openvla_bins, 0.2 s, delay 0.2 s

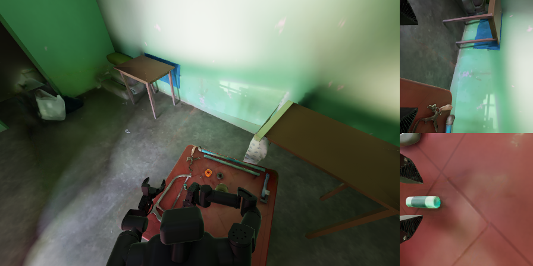R -86 583 1102, -21 88 42, 89 35 -30, 46. L -310 323 1135, 12 -53 84, 99 10 -7, 108. Camera 1262, 2 -67 -75

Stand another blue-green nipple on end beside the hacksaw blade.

123 140 132 128 128 131 111 128 128 128 128 128 128 255
